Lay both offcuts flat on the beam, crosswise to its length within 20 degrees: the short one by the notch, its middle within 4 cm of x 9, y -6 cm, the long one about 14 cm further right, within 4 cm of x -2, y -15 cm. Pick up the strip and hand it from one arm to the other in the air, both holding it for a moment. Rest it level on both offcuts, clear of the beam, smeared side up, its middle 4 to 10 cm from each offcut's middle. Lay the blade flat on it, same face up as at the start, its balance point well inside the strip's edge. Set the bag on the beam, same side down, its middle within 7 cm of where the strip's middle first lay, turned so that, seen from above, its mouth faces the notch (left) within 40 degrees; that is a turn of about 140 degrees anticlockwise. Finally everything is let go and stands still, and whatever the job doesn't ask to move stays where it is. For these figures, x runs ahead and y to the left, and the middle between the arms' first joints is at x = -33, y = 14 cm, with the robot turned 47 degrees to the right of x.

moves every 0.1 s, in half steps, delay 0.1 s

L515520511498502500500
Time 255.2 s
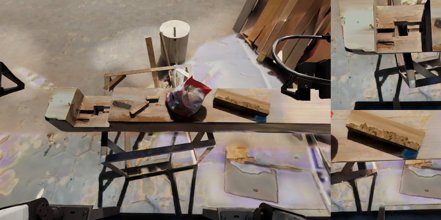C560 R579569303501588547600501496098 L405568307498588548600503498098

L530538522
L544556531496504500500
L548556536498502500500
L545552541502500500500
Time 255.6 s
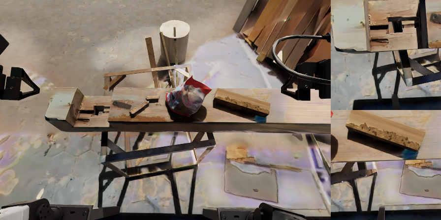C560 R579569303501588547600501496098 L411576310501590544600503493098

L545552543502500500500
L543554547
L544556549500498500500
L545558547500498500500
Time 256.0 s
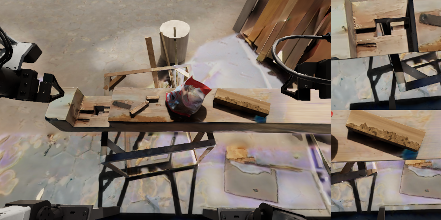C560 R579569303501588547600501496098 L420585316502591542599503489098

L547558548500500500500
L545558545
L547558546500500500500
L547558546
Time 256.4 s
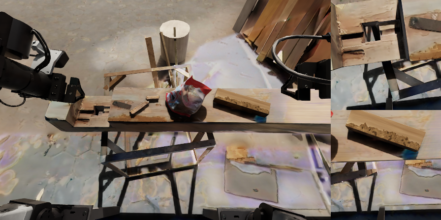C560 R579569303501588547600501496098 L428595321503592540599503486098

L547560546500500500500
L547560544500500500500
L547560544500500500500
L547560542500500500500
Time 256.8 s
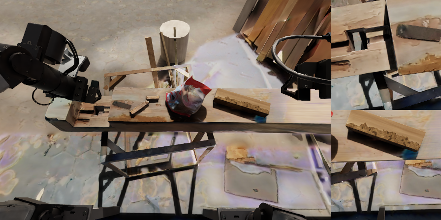C560 R579569303501588547600501496098 L436605328504592538599503483098

L547558540498500500500
L542554535498500500500
L536546531498502500500
L532536530498504500500
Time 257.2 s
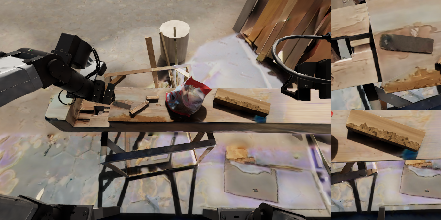C560 R579569303501588547600501496098 L443615332505593535598502481098

L530530528496506500500
L528522528496508500500
L528514524496510498500
L525510520498510498500
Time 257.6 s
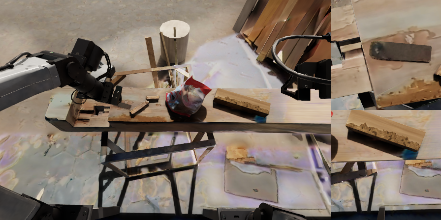C560 R579569303501588547600501496098 L446621335505595532598503478098

L523508516498510498500
L521508514496508498500
L521508514496508498500
L521508512496508498500
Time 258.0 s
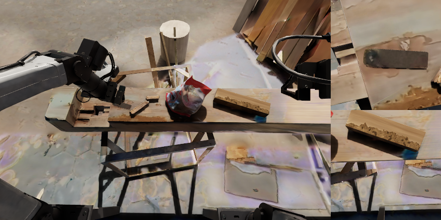C560 R579569303501588547600501496098 L448623338506595531597502476098

L520510507496510500500
L516506505496508500500
L514502503498506500500
L510498503
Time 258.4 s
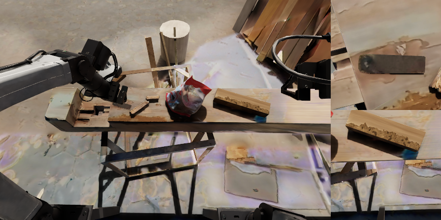C560 R579569303501588547600501496098 L449624338506595530596502474098

L510496503
L508496503
L508496503
L506498500
L504504496
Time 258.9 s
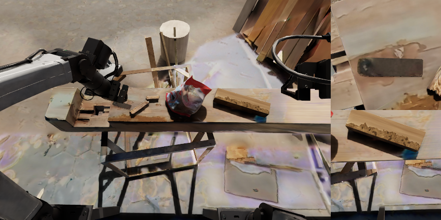C560 R579569303501588547600501496098 L450623339507595531596502472098

L502504494
L500504496
hold
hold
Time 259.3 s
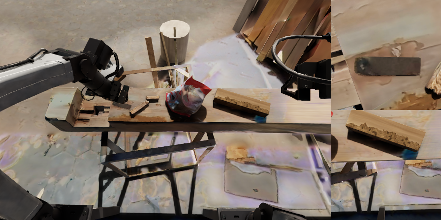C560 R579569303501588547600501496098 L450624338507595529596502472098

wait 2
L504518506484500503500
L505536512469502508500
L505554512459502511500
L498562494455502515500
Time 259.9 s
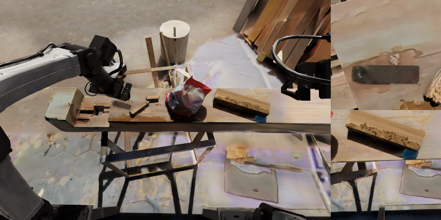C560 R579569303501588547600501496098 L453628344505598521596501471098

L494556477463500511500
L492546475473500508500
L490536475481500507500
L493530483488500503500
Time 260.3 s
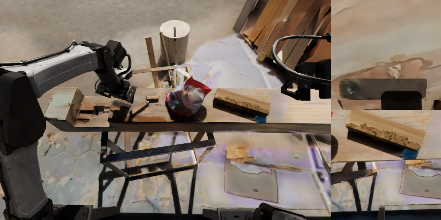C560 R579569303501588547600501496098 L453636342501600506595501470098

L493526489494500502500
L495524492
L495524492
L493528489
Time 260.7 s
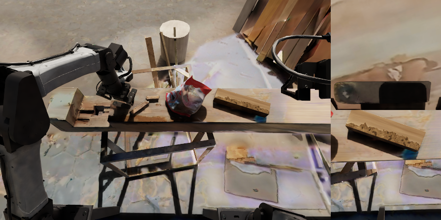C560 R579569303501588547600501496098 L453638342501600506595501470098

L493530487494498502500
L493532487494498504500
L493534487494500504500
L491534487494498502500
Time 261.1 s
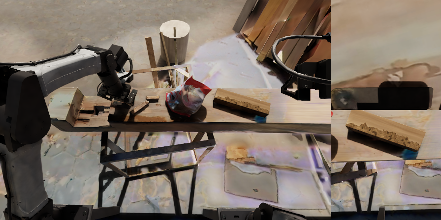C560 R579569303501588547600501496098 L453640343501600505595501470098

L491528487494498502500
L491522487
L493518487
L493516485
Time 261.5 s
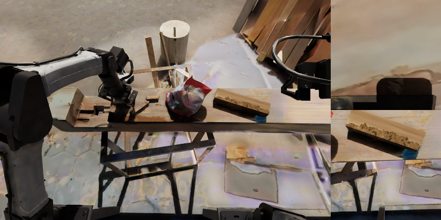C560 R579569303501588547600501496098 L453641343501600505595501470098

L493516485
L493514487
L496508494
L498506496
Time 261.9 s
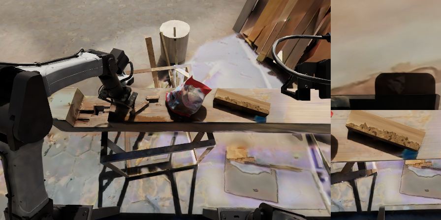C560 R579569303501588547600501496098 L452643342501600504595501470098

L498506496
L498506496
L498506496
L498506496
L498506496
L498506496
L498506496
L498506496
L498506496
L498504496
L498502498
L498502498498500502479
L500502498500500502479
L500502498500500502488
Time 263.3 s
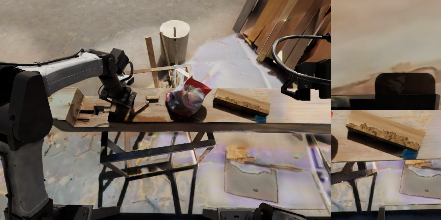C560 R579569303501588547600501496098 L452643342500600504595501470084

L498502500500500502493
L496502500498500502493
L496502500498500502493
L498480498
L498458498
L498446498500500502504
L500434502502500500490
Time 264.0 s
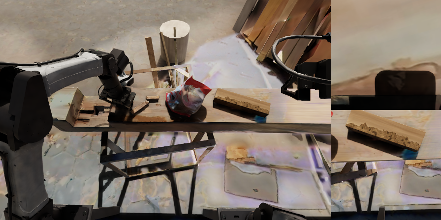C560 R579569303501588547600501496098 L452642340500600501595501470084

L502432506
L501428508506500498504
L503436510508500499500
L503442512508500497500
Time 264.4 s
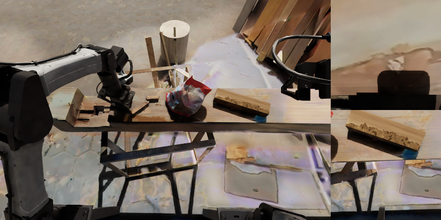C560 R579569303501588547600501496098 L452639340499600499595501470084

L503448512510500497500
L503448514510500497500
L505450514510500497500
L505450514510500497500
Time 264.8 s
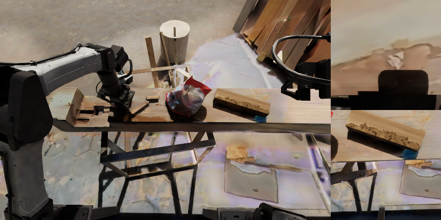C560 R579569303501588547600501496098 L452638339499600498595501470084

L509456541512490497500
L512464561512480497500
L515480573510472497500
L509516567502466498500
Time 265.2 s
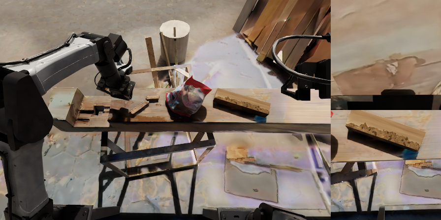C560 R579569303501588547600501496098 L454629347502600508596500473084

L499550546492464501500
L491556535490464503500
L490552527490470503500
L490548521492476503500
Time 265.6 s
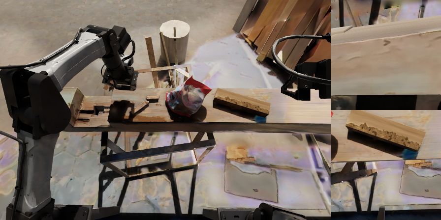C560 R579569303501588547600501496098 L457631357503599510599499489084

L489552511492484503500
L488558503490488505500
L486556501490490505500
L488554501490492505500
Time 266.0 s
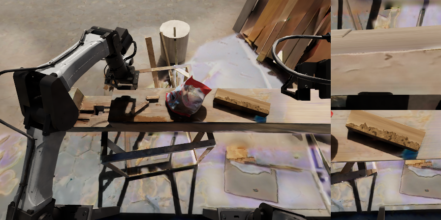C560 R579569303501588547600501496098 L457635358502600508600499494084

L488550503492494505500
L488548503492494503500
L488548503492494503500
L488546501492494503500
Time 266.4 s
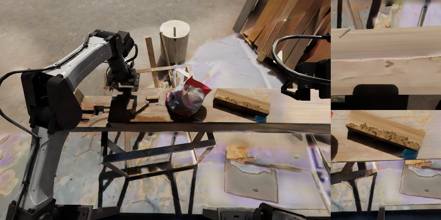C560 R579569303501588547600501496098 L457638358501600506600499495084

L488542501494494504500
L488536499494494504500
L488532499496494504500
L488532499496496504500
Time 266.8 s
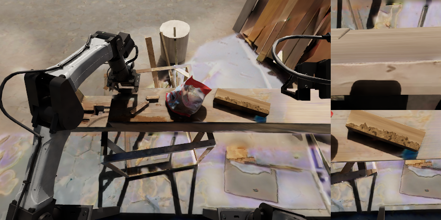C560 R579569303501588547600501496098 L457639358501600505600499495084

L488532499496496504500
L488532499496496504500
L488532499496496504500
L490528499496498504500
L494520500
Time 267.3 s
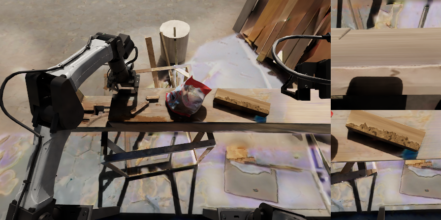C560 R579569303501588547600501496098 L456642358500600504600500497084

L498508500
hold
hold
L500502500500500502515
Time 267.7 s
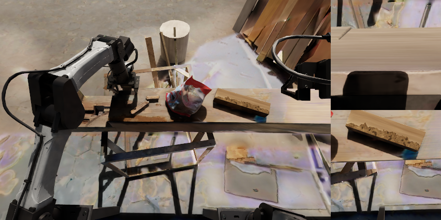C560 R579569303501588547600501496098 L456643358500600503600500497084

L498500500500500502515
L498500500500500500511
hold
hold
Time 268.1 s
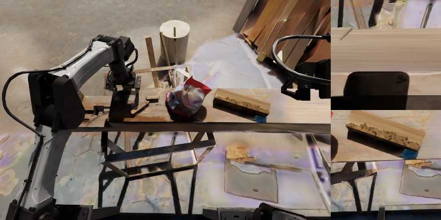C560 R579569303501588547600501496098 L456643358499600503600501497097

hold
L500466500504500498500
L500430500510502497500
L514410495513514493500
L529390488517528491500
L553390484519542487495
L572404477519550485495
L580426476519556485492
